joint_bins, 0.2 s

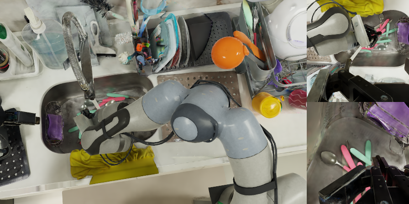R joints 19 60 39 -110 32 195 63, 412 269 -63, 13 60 -79, 87 32 38, 9. L joints 20 -38 3 -144 -21 101 37, 338 350 349, 9 -37 -92, 19 92 -35, 88. Camera 68 14 1203, 31 -5 -95, -15 -99 0

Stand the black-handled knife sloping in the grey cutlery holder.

133 107 121 108 138 138 125 1 128 128 128 128 128 128 128 255
